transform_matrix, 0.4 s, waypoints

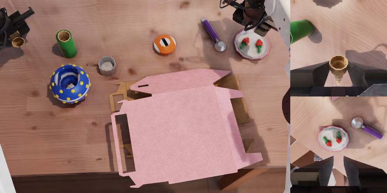R 509 -278 118, 24 -22 -95, 63 78 -2, 20. L 509 349 92, 23 -7 -97, -48 86 -18, 33. Camera -2 29 885, 39 -2 -92, -4 -100 0
right matrix: -0.738 0.629 0.244 0.509 0.590 0.778 -0.217 -0.278 -0.326 -0.016 -0.945 0.118; gripper: 0.020
left matrix: -0.845 -0.484 0.227 0.509 -0.510 0.857 -0.073 0.349 -0.159 -0.177 -0.971 0.092; gripper: 0.033

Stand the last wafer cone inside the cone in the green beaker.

right matrix: -0.739 0.628 0.244 0.509 0.590 0.778 -0.217 -0.277 -0.326 -0.017 -0.945 0.117
left matrix: -0.651 -0.695 0.305 0.513 -0.752 0.539 -0.379 0.302 0.099 -0.476 -0.874 0.180; gripper: 0.030
